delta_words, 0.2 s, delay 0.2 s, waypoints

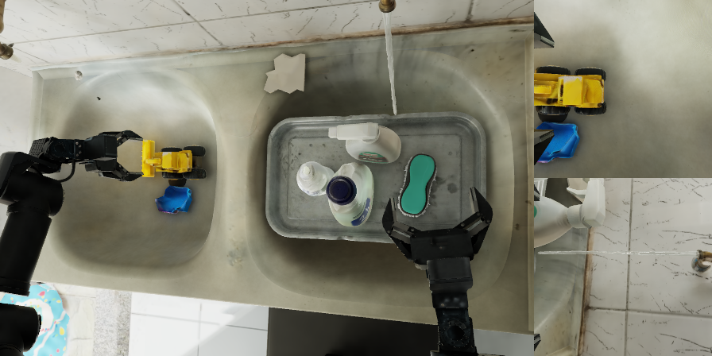R 26 703 53, -11 24 96, 99 0 11, 107. L -619 879 155, 38 92 5, 1 5 -100, 76. Camera 1077, -32 94 10, 95 32 0

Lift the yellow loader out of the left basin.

L left 3 down 10 away 4 tipnear 1 cw 2 tipleft 1 close 1
